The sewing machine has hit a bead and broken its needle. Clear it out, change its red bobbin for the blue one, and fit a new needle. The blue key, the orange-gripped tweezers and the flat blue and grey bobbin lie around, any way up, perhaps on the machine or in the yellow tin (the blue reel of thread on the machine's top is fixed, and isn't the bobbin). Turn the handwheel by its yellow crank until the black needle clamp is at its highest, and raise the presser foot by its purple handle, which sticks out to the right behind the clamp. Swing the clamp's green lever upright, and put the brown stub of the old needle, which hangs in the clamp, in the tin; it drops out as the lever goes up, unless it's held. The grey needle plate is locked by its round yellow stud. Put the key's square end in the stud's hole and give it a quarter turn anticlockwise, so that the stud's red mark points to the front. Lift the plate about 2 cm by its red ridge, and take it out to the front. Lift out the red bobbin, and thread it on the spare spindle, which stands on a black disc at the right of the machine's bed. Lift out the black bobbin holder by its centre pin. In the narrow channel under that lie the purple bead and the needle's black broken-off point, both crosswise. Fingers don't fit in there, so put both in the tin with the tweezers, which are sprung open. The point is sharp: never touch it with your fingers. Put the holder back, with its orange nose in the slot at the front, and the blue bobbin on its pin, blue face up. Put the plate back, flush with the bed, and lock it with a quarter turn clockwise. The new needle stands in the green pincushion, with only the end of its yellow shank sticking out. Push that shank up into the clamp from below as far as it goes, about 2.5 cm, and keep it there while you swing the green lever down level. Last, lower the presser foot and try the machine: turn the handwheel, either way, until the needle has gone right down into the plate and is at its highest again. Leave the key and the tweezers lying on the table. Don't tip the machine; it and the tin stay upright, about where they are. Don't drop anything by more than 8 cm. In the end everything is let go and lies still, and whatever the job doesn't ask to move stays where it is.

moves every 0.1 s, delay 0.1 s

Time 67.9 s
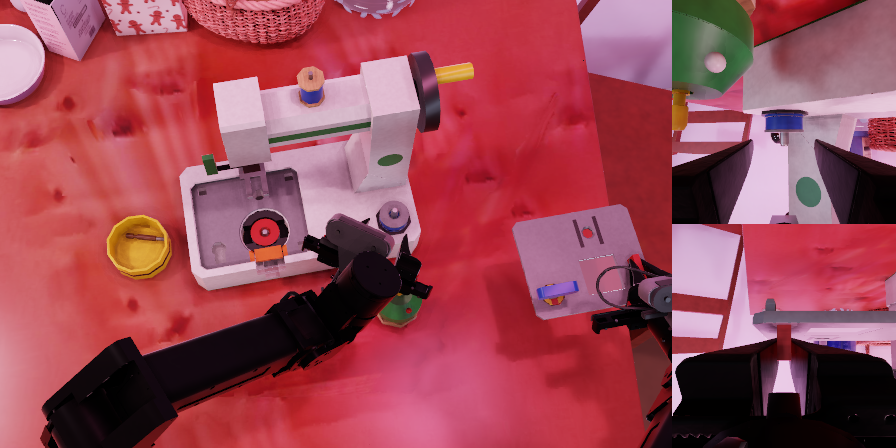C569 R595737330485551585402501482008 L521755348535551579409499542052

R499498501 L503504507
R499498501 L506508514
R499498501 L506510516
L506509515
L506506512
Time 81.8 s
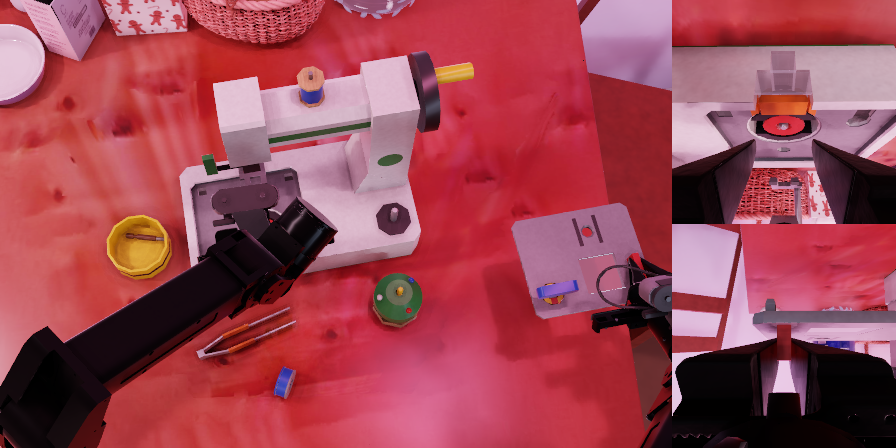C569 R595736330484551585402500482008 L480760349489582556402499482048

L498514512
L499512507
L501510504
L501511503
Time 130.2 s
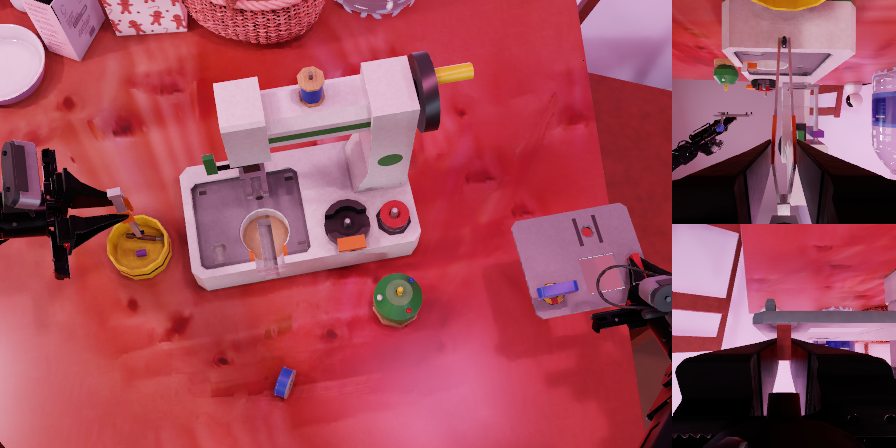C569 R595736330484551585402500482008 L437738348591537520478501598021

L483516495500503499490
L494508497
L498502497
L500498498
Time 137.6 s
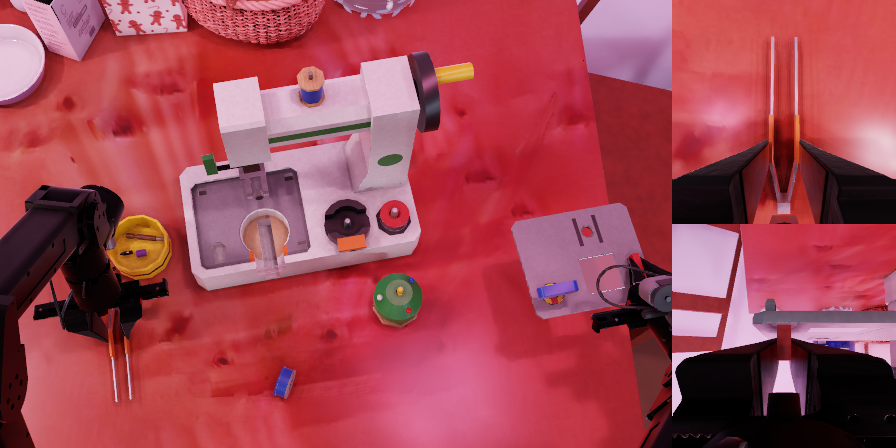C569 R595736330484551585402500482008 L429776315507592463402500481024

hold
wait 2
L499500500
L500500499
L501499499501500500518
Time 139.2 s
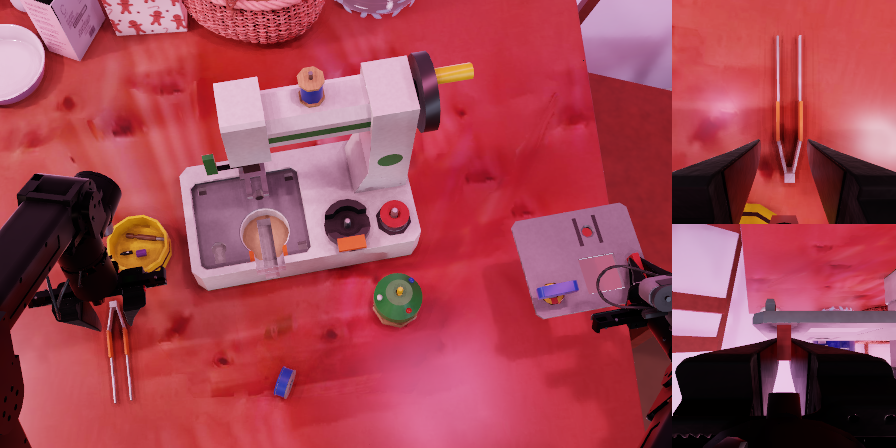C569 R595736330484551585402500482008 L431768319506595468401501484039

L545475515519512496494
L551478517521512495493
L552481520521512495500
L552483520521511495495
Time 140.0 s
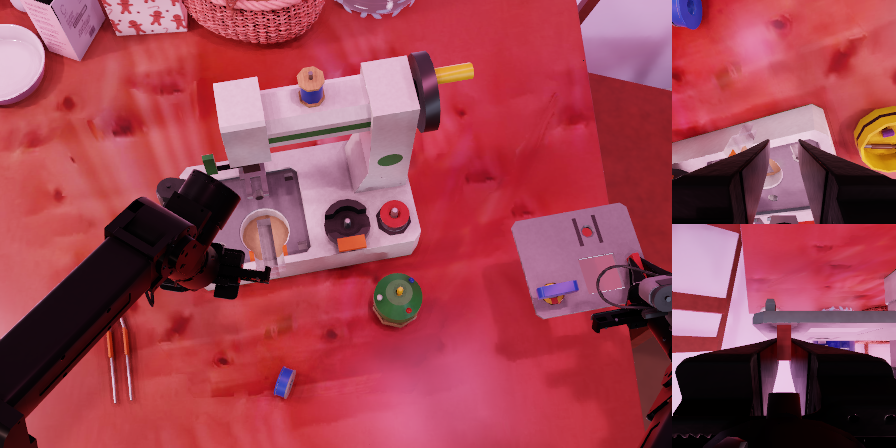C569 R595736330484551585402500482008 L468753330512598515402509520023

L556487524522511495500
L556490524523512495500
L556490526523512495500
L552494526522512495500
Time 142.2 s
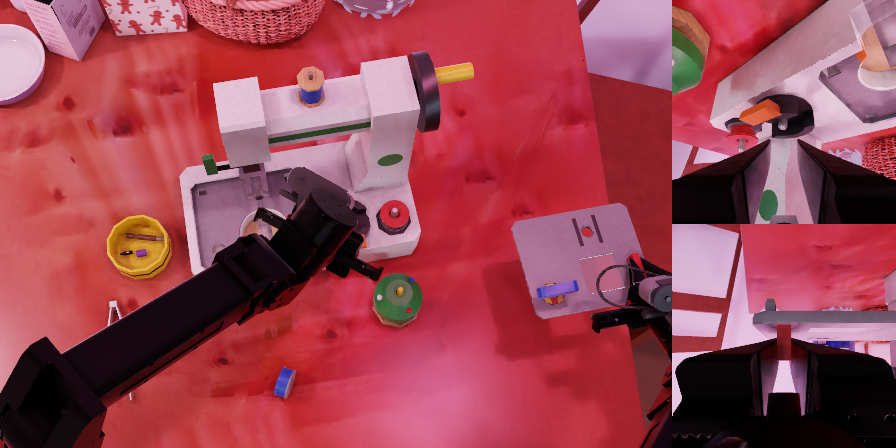C569 R595736330484551585402500482008 L505751347531578554413500550022

hold
hold
hold
L504508506
L507515512
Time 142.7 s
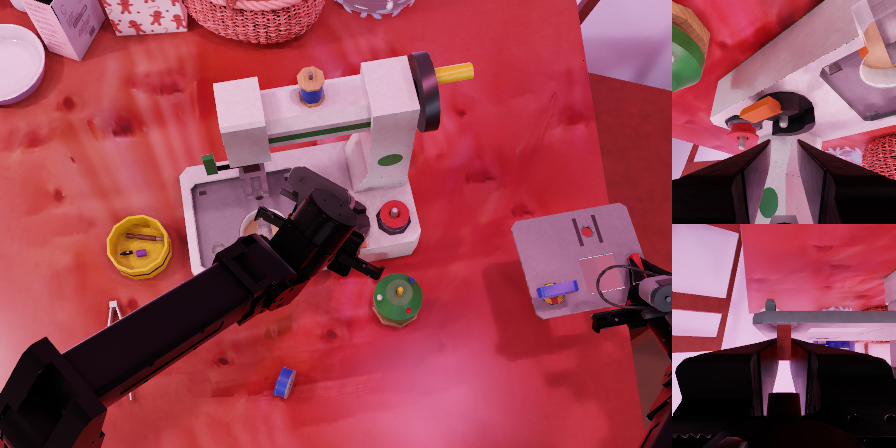C569 R595736330484551585402500482008 L506751348531577555413500550022

L507517513
L506514511
L506510509
L505509508
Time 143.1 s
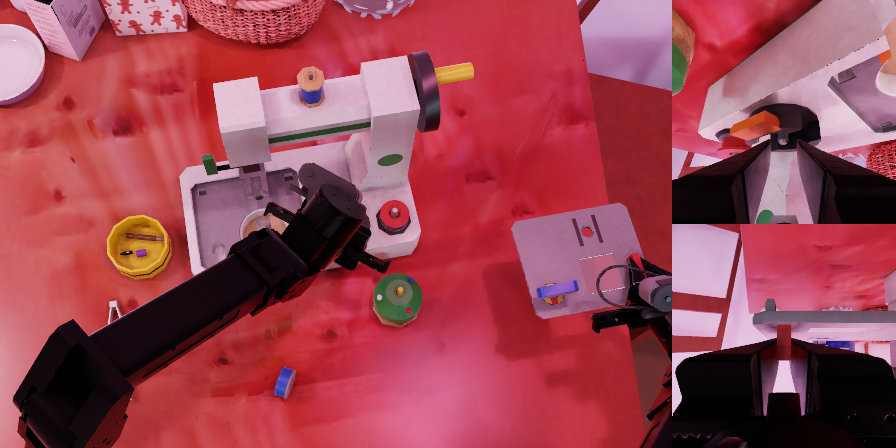C569 R595736330484551585402500482008 L508757352531578555413499550022

L504505505
L502502501
L501501499499502500492
L501501499499502500492
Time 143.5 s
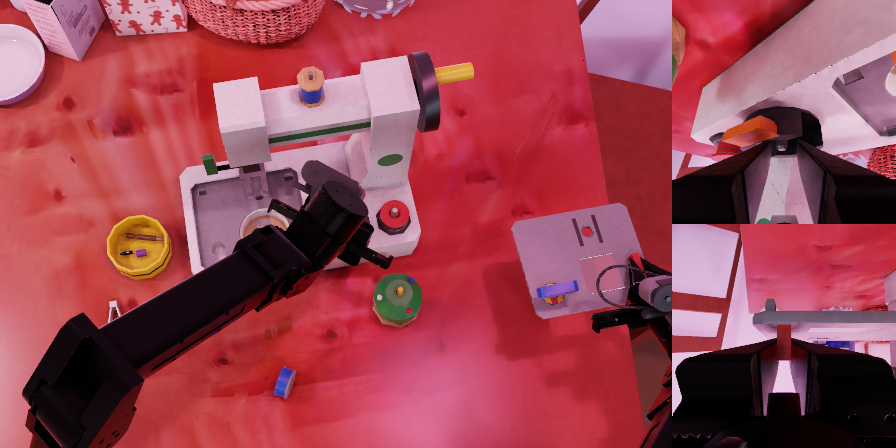C569 R595736330484551585402500482008 L509759354531577555413499549021

L501501499499501500488
L500501500499500499489
L500502500499500500492
L500502499499500500493
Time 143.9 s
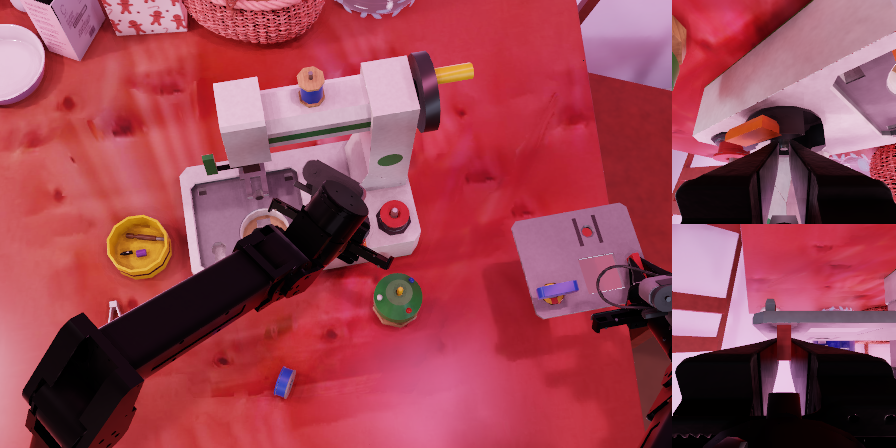C569 R595736330484551585402500482008 L509759354531577555414499550009

L500502499499500500495
L500502499499500500495
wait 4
L498497499
L497492499
L485492497500500500492
L474493496
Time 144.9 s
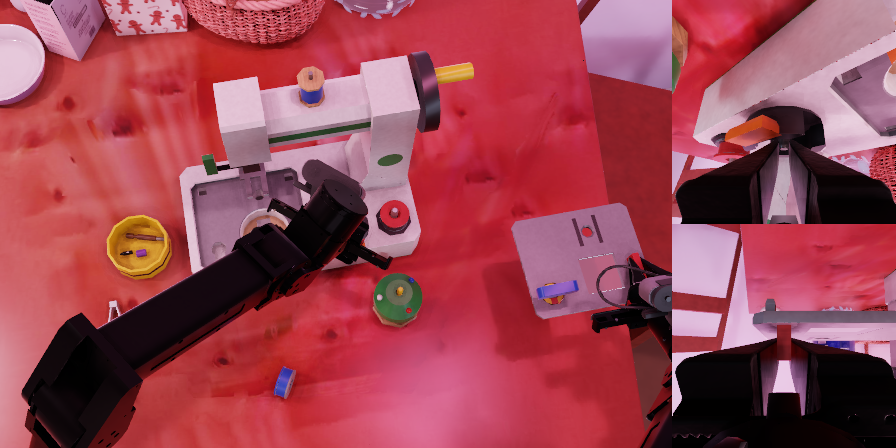C569 R595736330484551585402500482008 L508759353531578554414499550009

L469494496502499499492
L469494497
L471494497
L471493499
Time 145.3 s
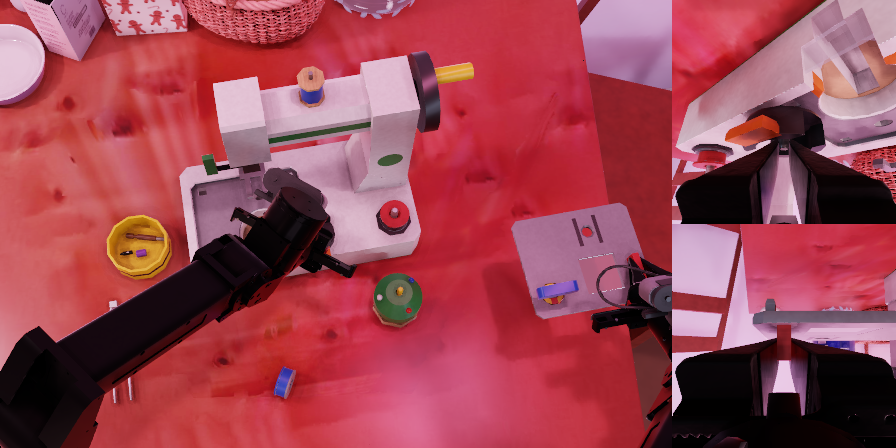C569 R595736330484551585402500482008 L495758350529579554413499549009

L473494500
L475495501
L481496504
L486497506
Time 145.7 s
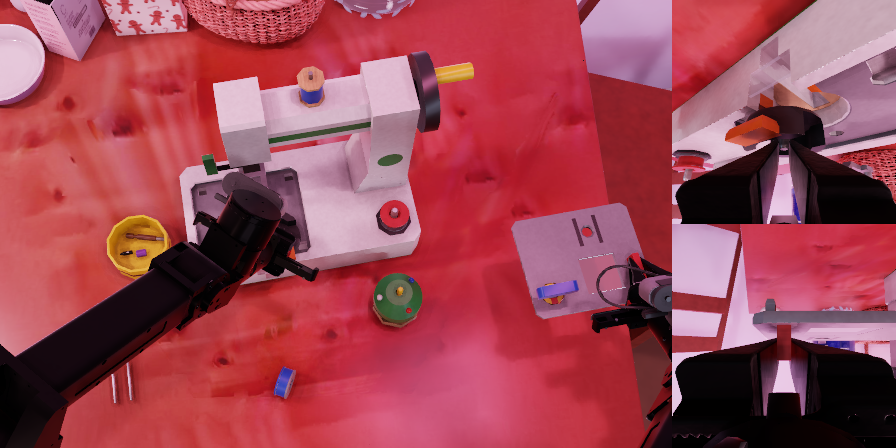C569 R595736330484551585402500482008 L484758349529579554413499548009

L492499507
L495501508
L499499506
L500498504
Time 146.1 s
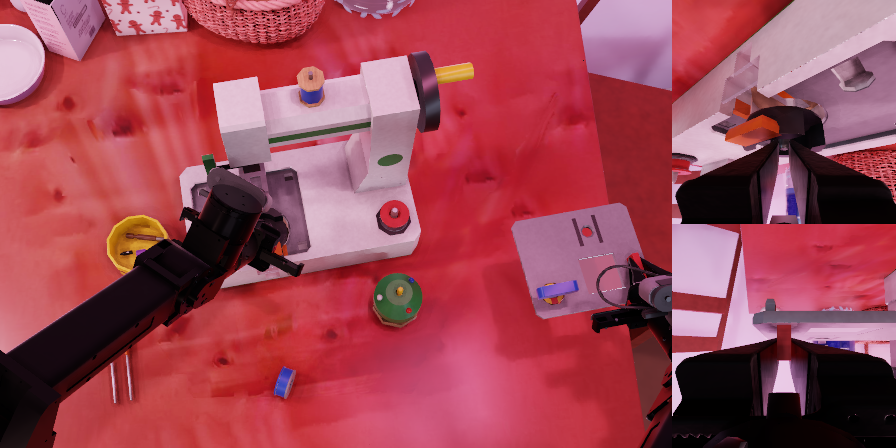C569 R595736330484551585402500482008 L480759351530578555413499549009

L501497502
L501497502
L501496502
L501496502
L501497502
L501497502
L501496502
L501496502
L501496502
L501496502
L501496502
L501496502
L501497501
L501497501
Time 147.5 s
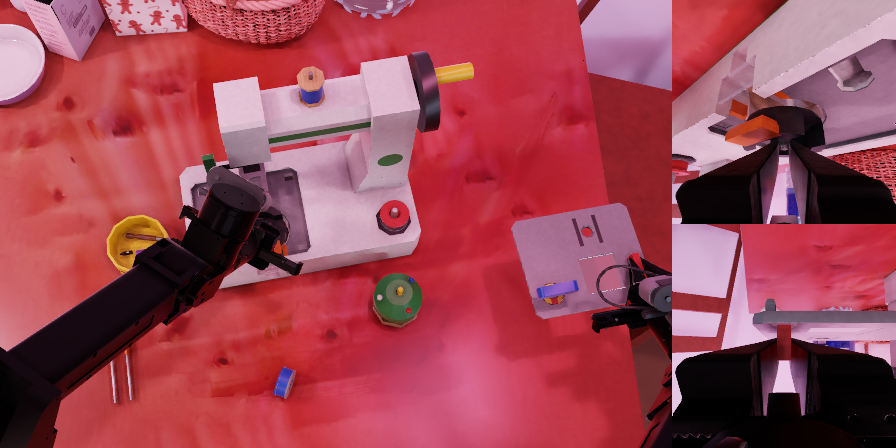C569 R595736330484551585402500482008 L480759352530578555413499549009

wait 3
L500501500
L501502501501501499492
L500504501
L500505500
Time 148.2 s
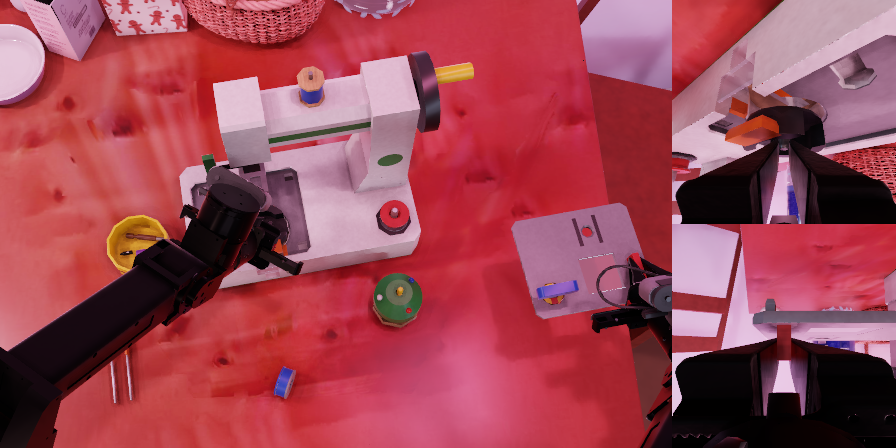C569 R595736330484551585402500482008 L481759352531577556413499550009

L500506500
L500507500
L500509500
L500510499
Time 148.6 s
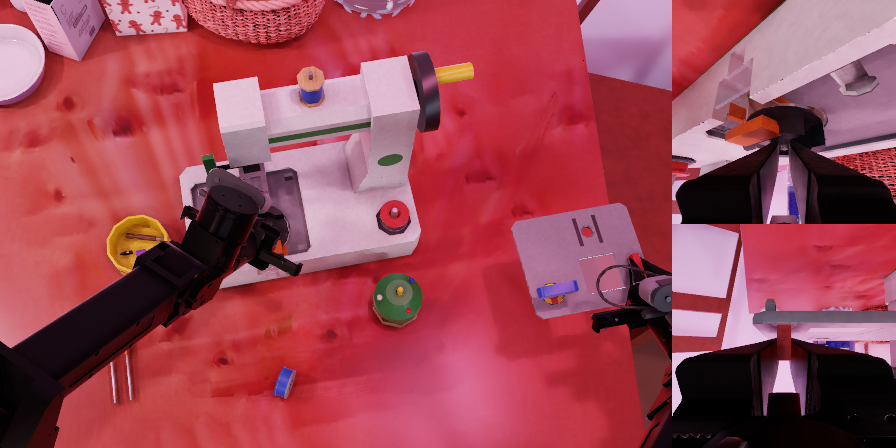C569 R595736330484551585402500482008 L481761352532577556413499550009

L500510499
L500510499
L501511499
L501511499
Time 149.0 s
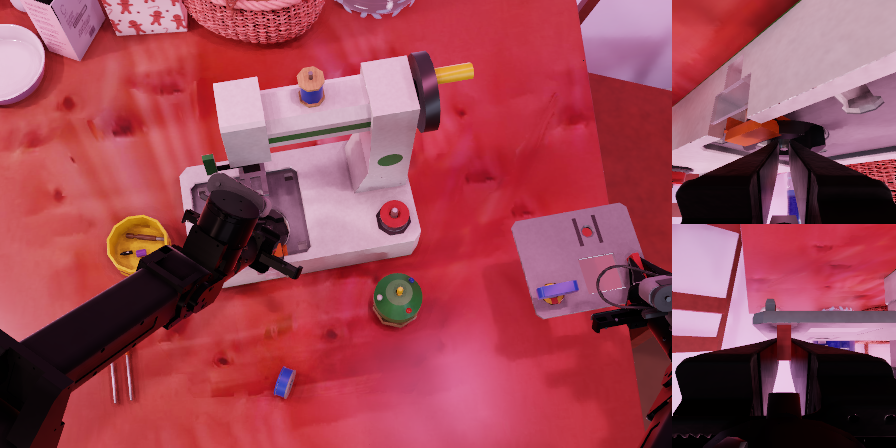C569 R595736330484551585402500482008 L480764352532576556413499550009

L501508499
L500504499
L500502499
L500502499
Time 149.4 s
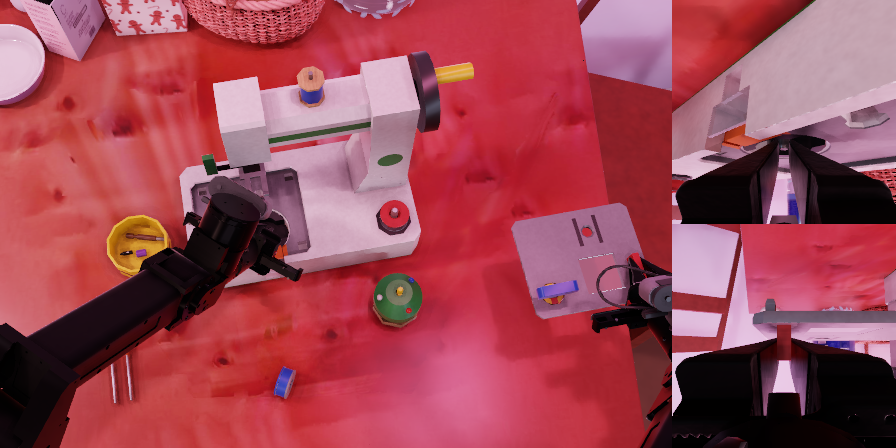C569 R595736330484551585402500482008 L480766352532576556413499550009

L500502499
L500502499
L500502499
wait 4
L500500499
L500499500
L500499500500500501514
L500500499500500501513
L500500499500500500509
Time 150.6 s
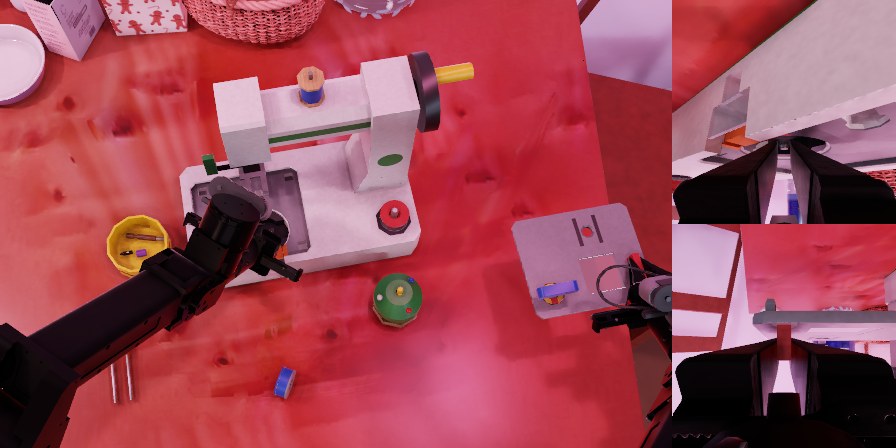C569 R595736330484551585402500482008 L480766352532577556413499550016

L500499500
hold
hold
L497491493
L493482486
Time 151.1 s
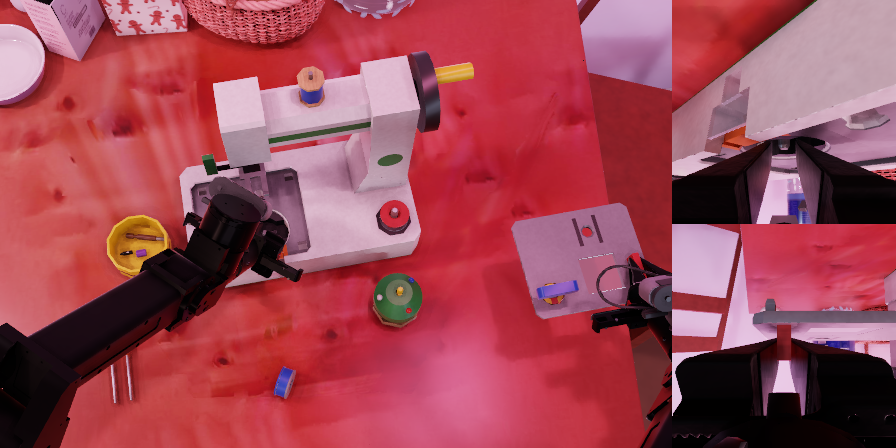C569 R595736330484551585402500482008 L480766352532576556413499550020

L490476481494496499508
L489477478489491497508
L488481474479484493511
L489484472472478491508
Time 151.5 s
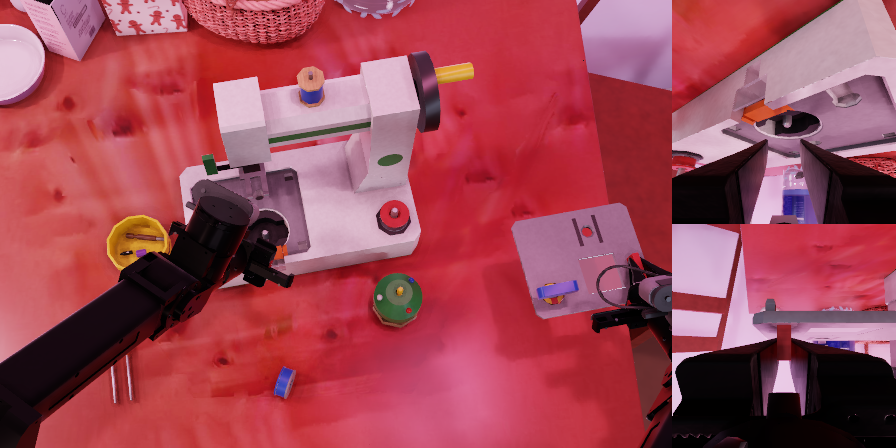C569 R595736330484551585402500482008 L477757345531580551411506544029

L489489470469475490510
L489492469468475490506
L491495469468475490508
L492496470468474490506
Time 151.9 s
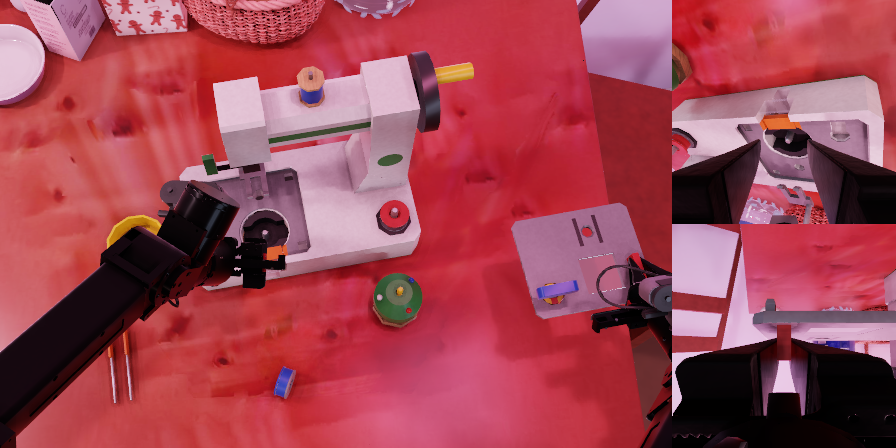C569 R595736330484551585402500482008 L475752335532591527405531510041

L493500470468474490508
L494502471468474490506
L496504471468475490508
L497507471468475490505
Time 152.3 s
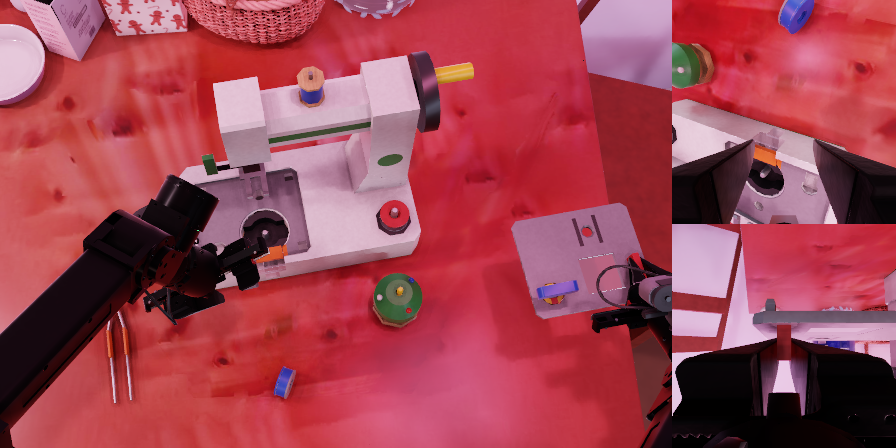C569 R595736330484551585402500482008 L473752324541591502415540466051

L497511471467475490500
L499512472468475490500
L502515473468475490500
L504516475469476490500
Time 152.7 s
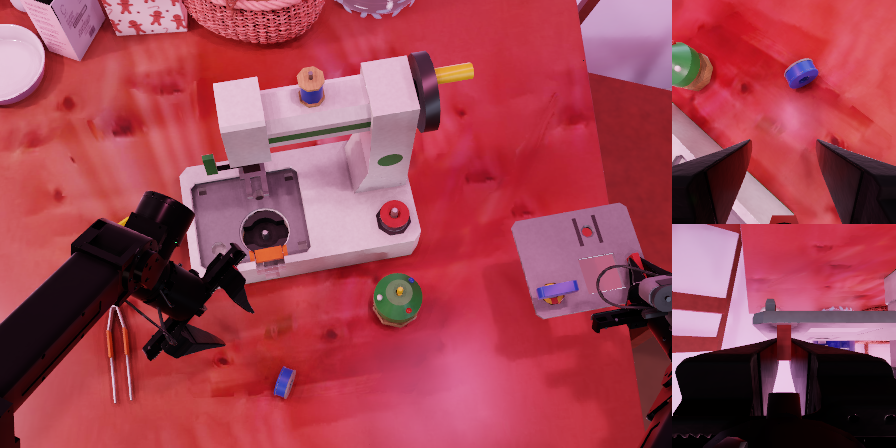C569 R595736330484551585402500482008 L473757313557580482437529428055

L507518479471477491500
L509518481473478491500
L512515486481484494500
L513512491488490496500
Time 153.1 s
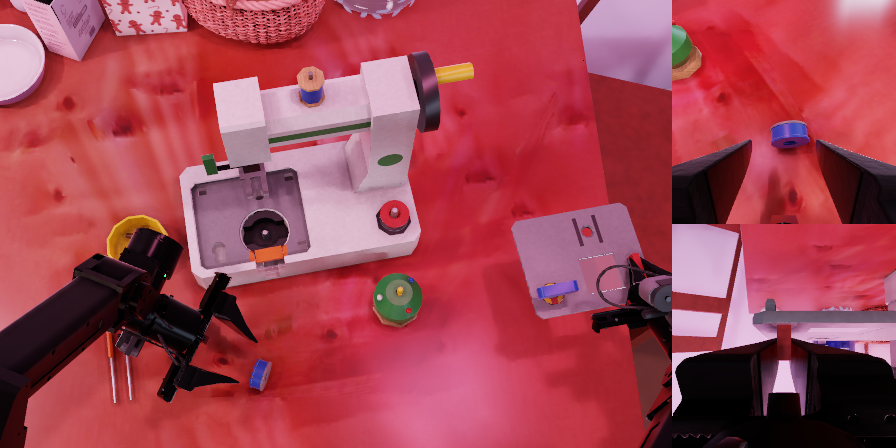C569 R595736330484551585402500482008 L476765304572564474462506408055

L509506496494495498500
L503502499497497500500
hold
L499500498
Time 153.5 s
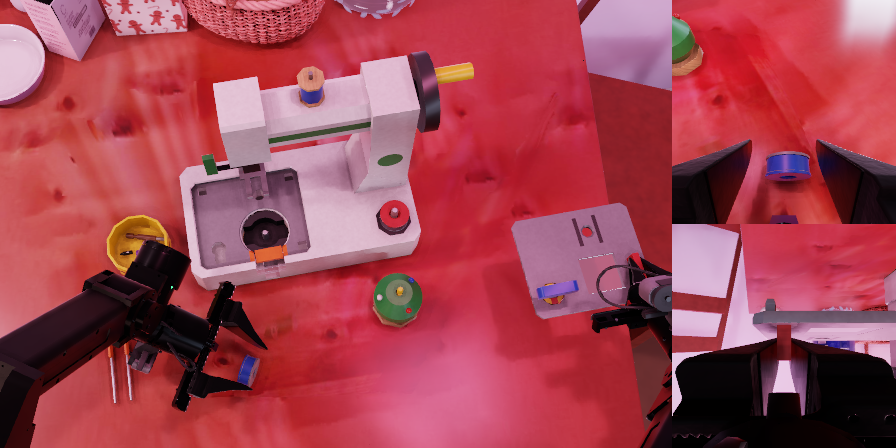C569 R595736330484551585402500482008 L479767303576560475468501405055

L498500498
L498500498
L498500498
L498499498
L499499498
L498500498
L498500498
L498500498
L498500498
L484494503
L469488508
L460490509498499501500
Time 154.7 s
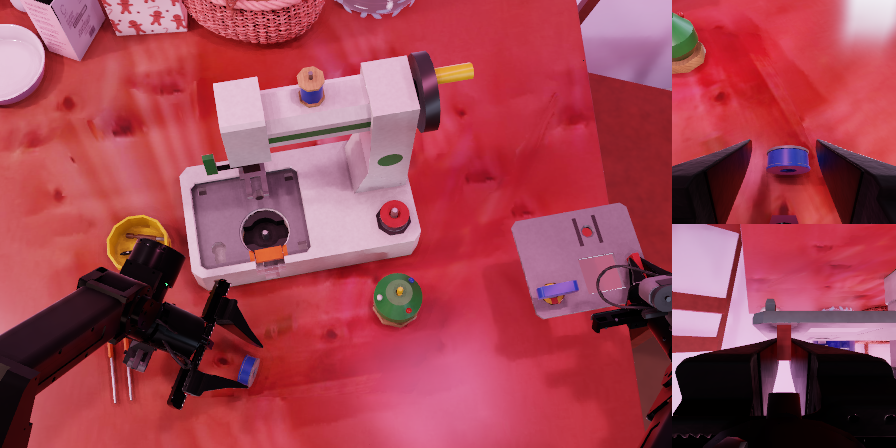C569 R595736330484551585402500482008 L476766305576560475469501405055

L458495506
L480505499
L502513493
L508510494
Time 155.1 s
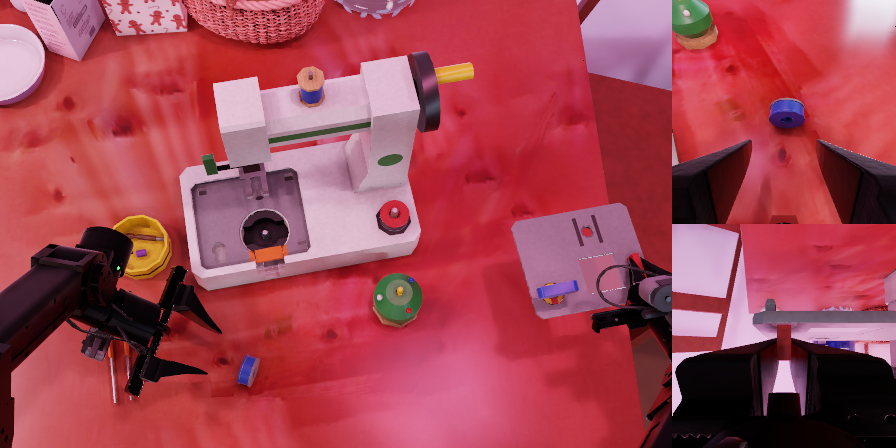C569 R595736330484551585402500482008 L465765307576560476470500405055

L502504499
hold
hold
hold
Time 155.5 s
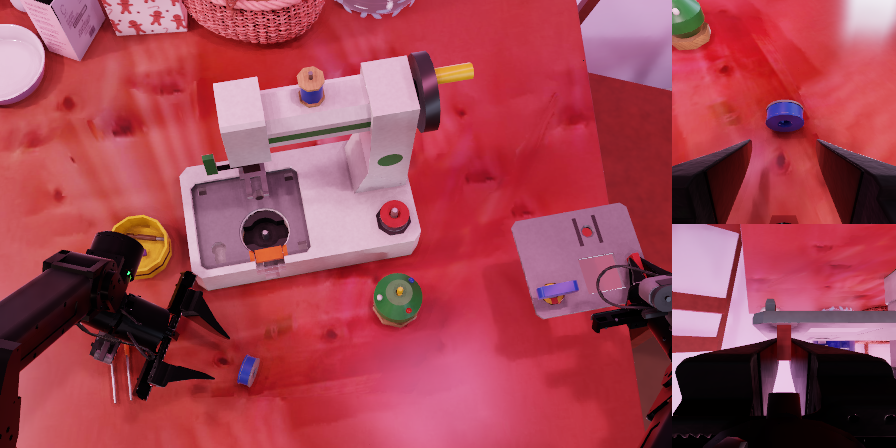C569 R595736330484551585402500482008 L466767307576560475469500405055

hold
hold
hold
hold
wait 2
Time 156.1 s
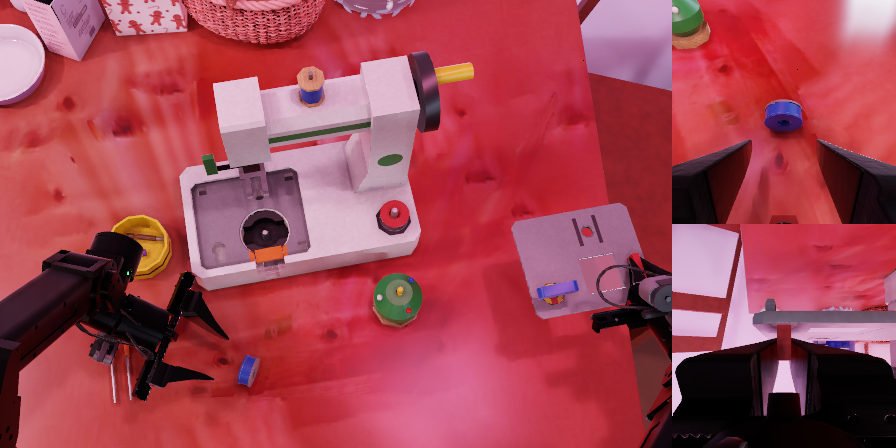C569 R595736330484551585402500482008 L466767307576560475469499405055

L508507497500499502500
L516513495501499503500
L518513496502499503500
L514510499502499501500
L511508500
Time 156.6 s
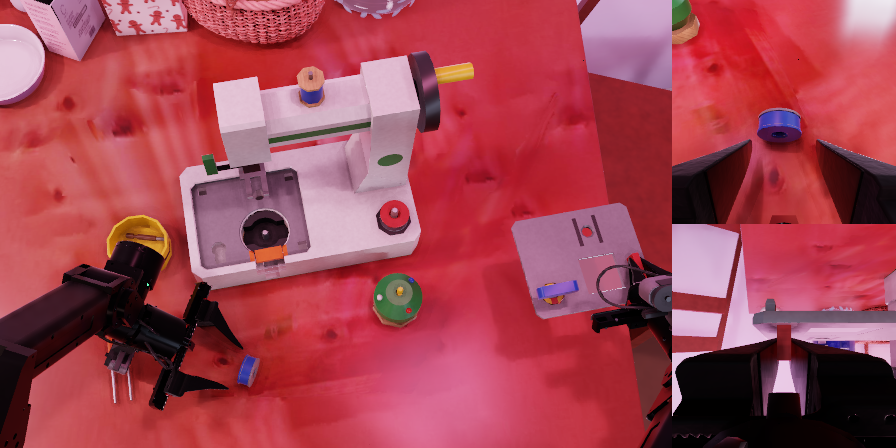C569 R595736330484551585402500482008 L471771304574562475470498405055

L510507499
L506504500
L503502501
L501501501502500500492
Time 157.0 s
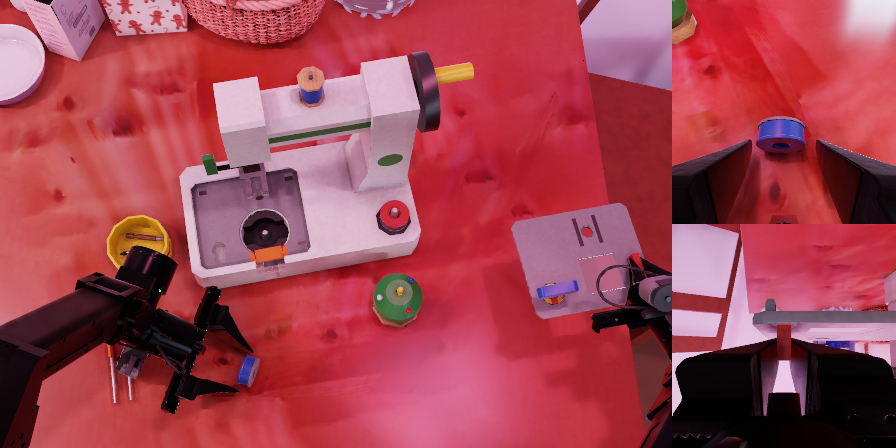C569 R595736330484551585402500482008 L474773304574562475470498405055

L501501501501500500492
L501500501501500500484
L501499501501500500484
L501500501501501500484
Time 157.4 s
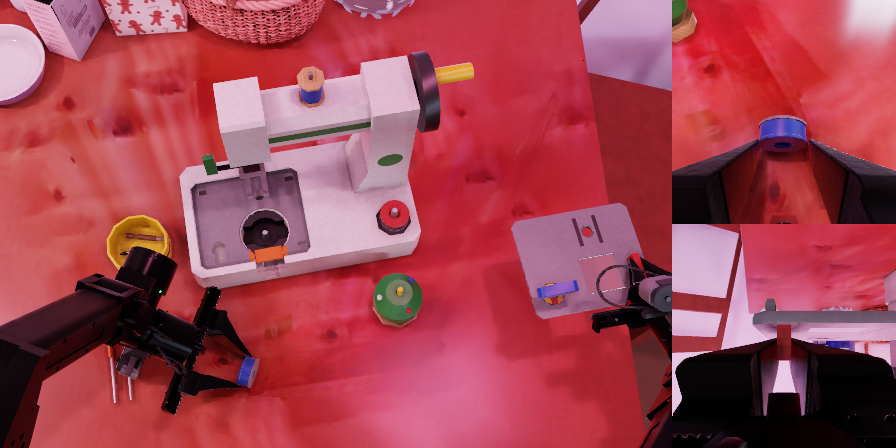C569 R595736330484551585402500482008 L474773304574562476470498404041

L501500501502501500487
L501499501501500500492
L501500501501500500492
L501500501501501500492
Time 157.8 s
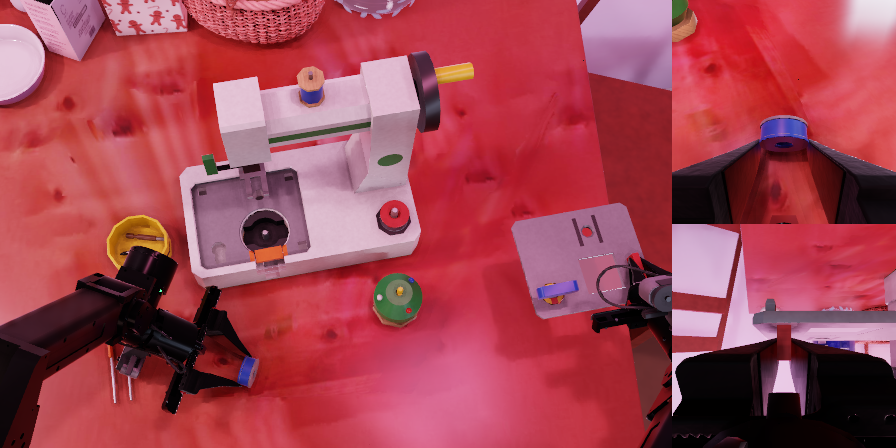C569 R595736330484551585402500482008 L474773304574563476471498404039

hold
hold
hold
hold
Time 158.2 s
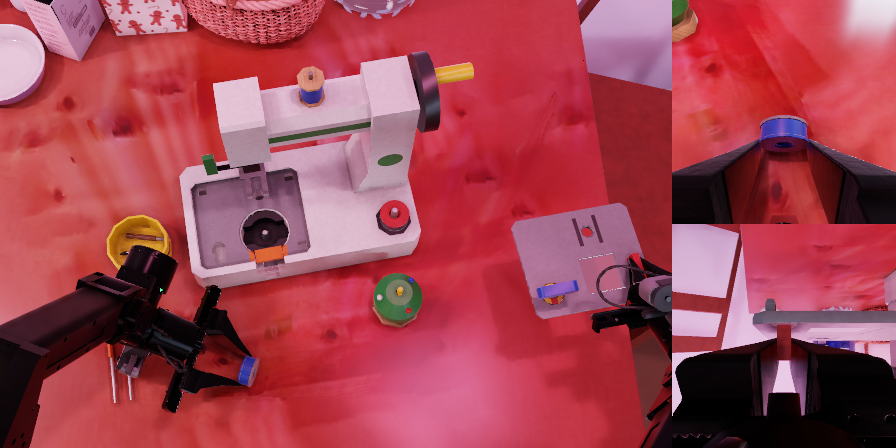C569 R595736330484551585402500482008 L474773304574563476470498404039

hold
hold
hold
L500492500
L500485500
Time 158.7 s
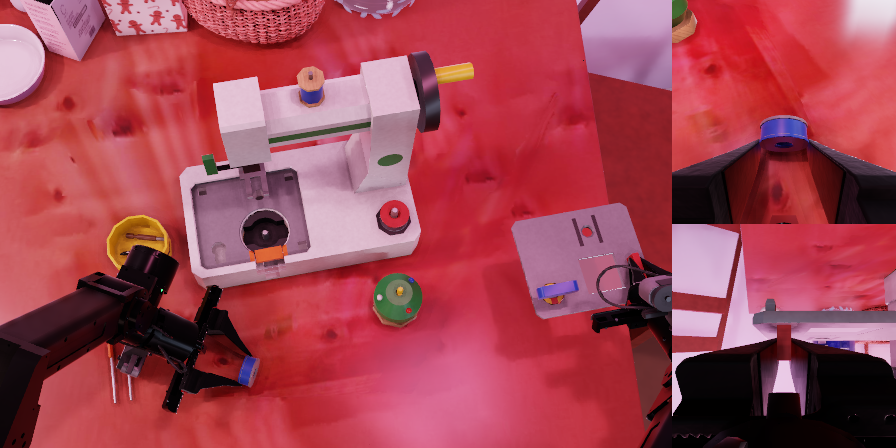C569 R595736330484551585402500482008 L474773304574563476470498405039

L501478502504502502490
L501475504508504505490
L502475510517510510490
L501478515524514515490
